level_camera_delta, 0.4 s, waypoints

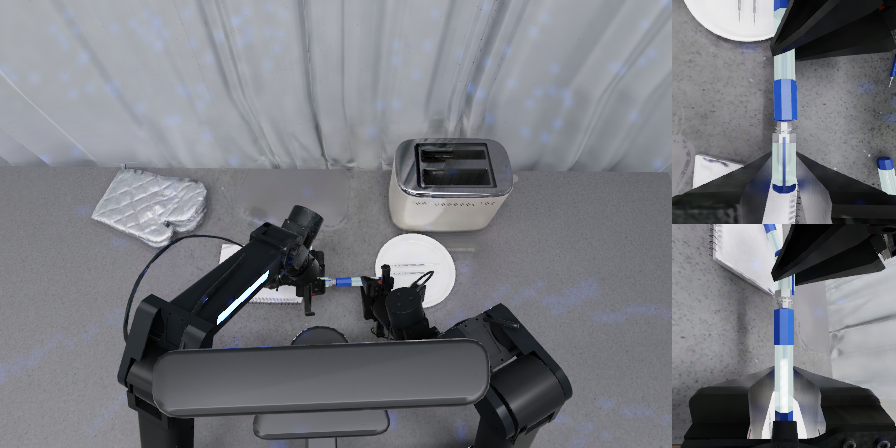R 47 837 296, -42 53 74, 5 -80 60, 17. L -44 825 296, 28 96 7, 5 6 -100, 18. Camera 929, -1 89 47, 100 2 0

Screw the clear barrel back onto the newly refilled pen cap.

R497498499500500501483 L500500500500500501482
